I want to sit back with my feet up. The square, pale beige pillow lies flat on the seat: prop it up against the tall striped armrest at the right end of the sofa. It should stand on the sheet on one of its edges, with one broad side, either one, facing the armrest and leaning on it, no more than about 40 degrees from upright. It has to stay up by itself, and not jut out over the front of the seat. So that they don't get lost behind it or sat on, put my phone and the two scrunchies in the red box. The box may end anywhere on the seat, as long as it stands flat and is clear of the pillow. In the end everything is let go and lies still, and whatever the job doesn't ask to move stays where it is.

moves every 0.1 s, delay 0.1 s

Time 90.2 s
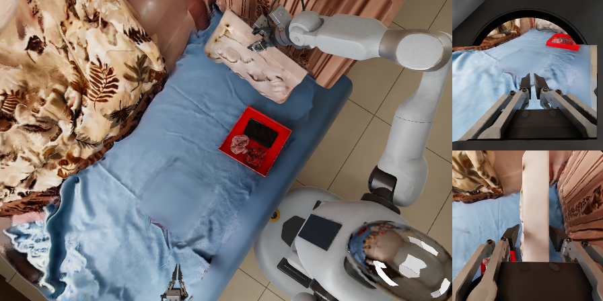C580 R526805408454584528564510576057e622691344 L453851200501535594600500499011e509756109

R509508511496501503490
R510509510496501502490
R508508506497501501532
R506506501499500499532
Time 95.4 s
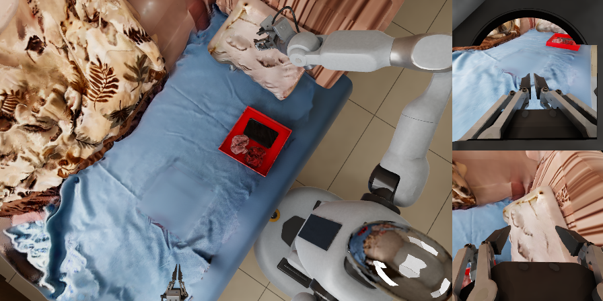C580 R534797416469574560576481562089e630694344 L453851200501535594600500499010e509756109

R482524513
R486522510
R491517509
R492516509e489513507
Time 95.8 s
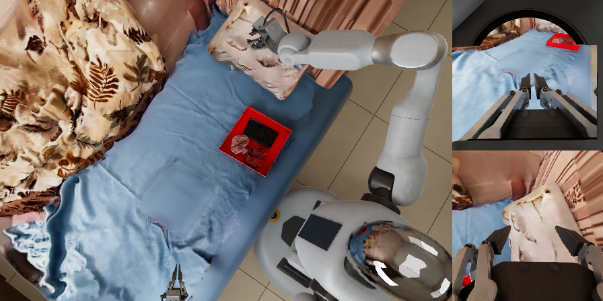C580 R529805420469574560576481562089e621697347 L453851200501535594600500499010e509756109

R496512506e494510505
R500510505
R501510506
R503512506
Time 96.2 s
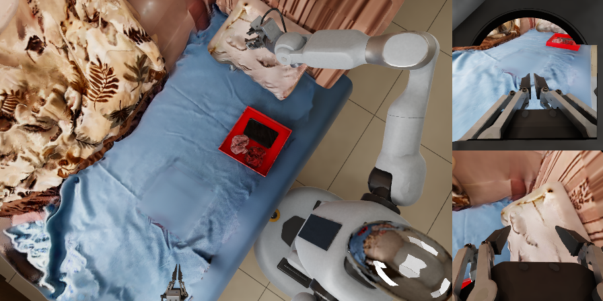C580 R527810423469573560576481562089e618700349 L453851200501535594600500499010e509756109

R504510505
R504508504
R502506502
R502506502
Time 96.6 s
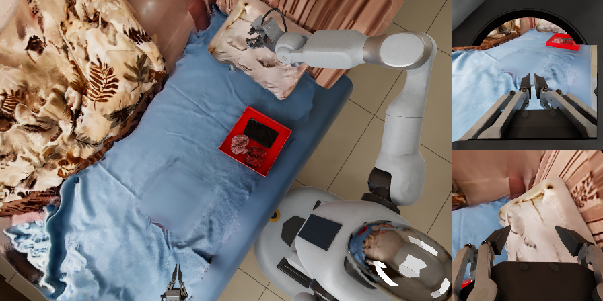C580 R529813425469573560576481562089e618702350 L453851200501535594600500499010e509756109

R502507503
R503507503
R504507503
R503505502
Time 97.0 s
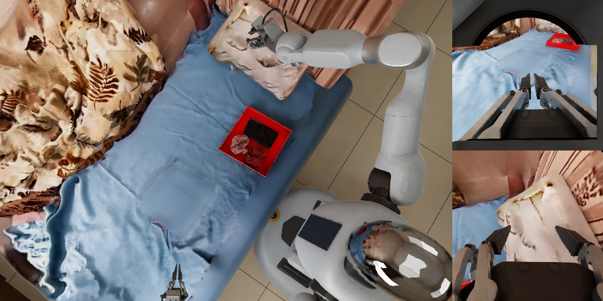C580 R529815426469573560576481562089e617703350 L453851200501535594600500499010e509756109

R502504501
R502503500
R502503500
R502503500
R502503500
R502503500
R502502499
R502502499
R501502500
R501502499
R501502499
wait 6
R502503501
R504505503
R505506504
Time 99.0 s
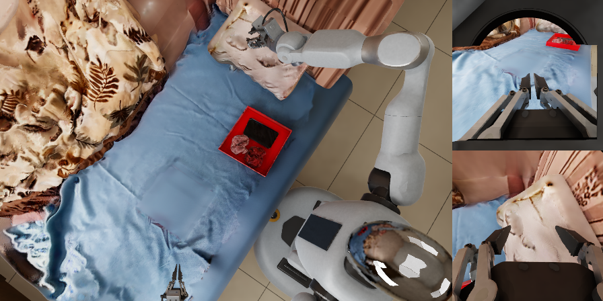C580 R529815427468573560576481563089e617704350 L453851200501535594600500499010e509756109

R505505503
R505504503
R505504502
R505504502
R505504502
R505504502
R505504502
R505504502
R505503502
R505503502
R505504502
R505504502
R505503502
R502495496
R499487490
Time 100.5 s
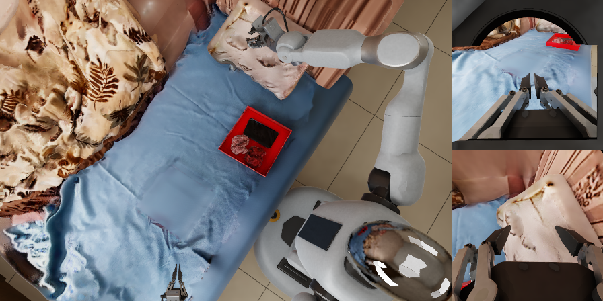C580 R529816427468573560576481563089e617704350 L453851200501535594600500499010e509756109

R497479484
R491473481
R492466473
R497464466
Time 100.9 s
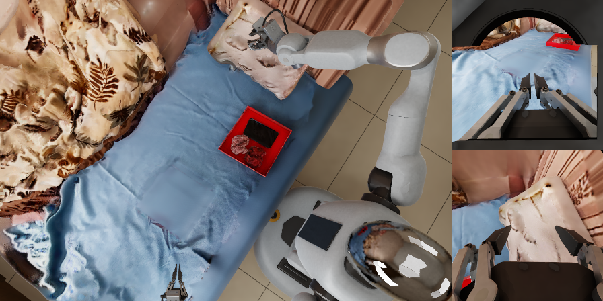C580 R530809421470574560576480561089e621700349 L453851200501535594600500499010e509756109

R501463460e534491492
R504463458e536495492
R502461457
R502460458
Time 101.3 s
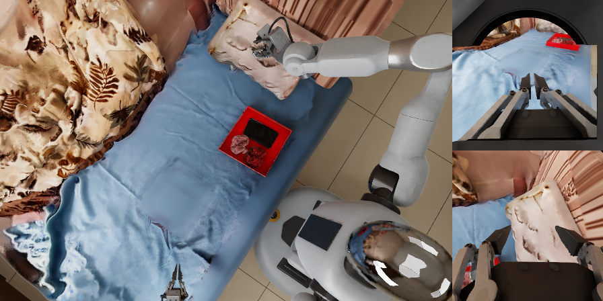C580 R533797407471574560577480561089e632696345 L453851200501535594600500499010e509756109

R503467465
R502473472
R499483485
R497491495e505502500
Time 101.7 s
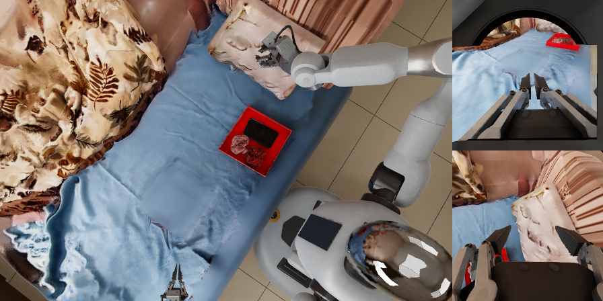C580 R535786394470574560576481562089e640694342 L453851200501535594600500499010e509756109

R497495499e502504501
R496495499
R496495499
R497495500
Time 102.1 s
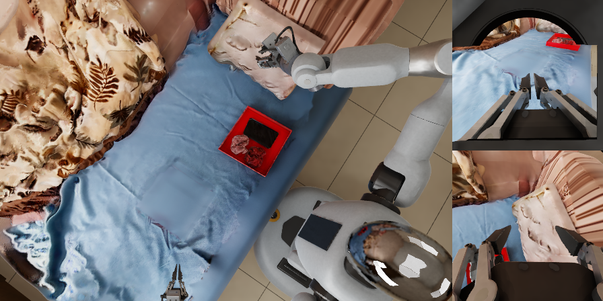C580 R535786394470574560576481562089e641694342 L453851200501535594600500499010e509756109

R497495500
R498496500
R499498500
hold
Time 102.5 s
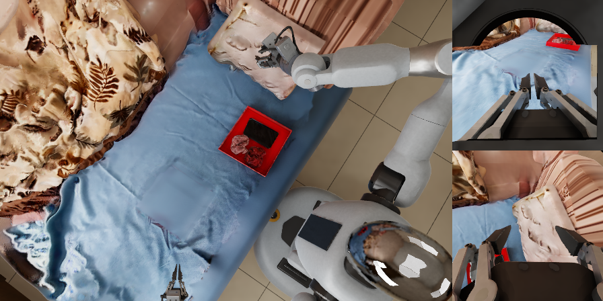C580 R535785394469574560576481562089e641694342 L453851200501535594600500499010e509756109

hold
hold
hold
hold
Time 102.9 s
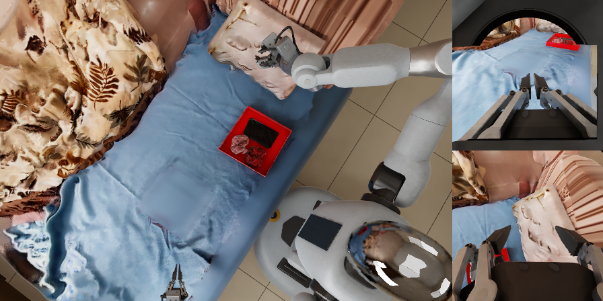C580 R535785394469574560576481562089e641694342 L453851200501535594600500499010e509756109

hold
hold
hold
hold
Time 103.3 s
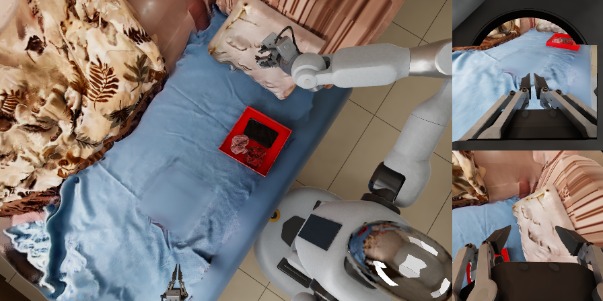C580 R535785394469574560576481562089e641694342 L453851200501535594600500499010e509756109

hold
hold
hold
hold
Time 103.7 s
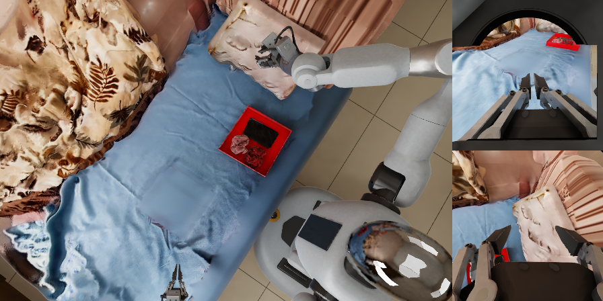C580 R535785394469574560576481562089e641694342 L453851200501535594600500499010e509756109

done
